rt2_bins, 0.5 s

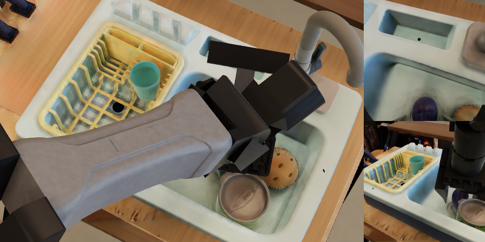R 316 -131 45, 42 18 -89, 30 -95 -4, 56. Camera 55 -202 791, 35 18 -92, 46 -89 0

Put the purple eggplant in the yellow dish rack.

0 127 128 127 129 129 129 64
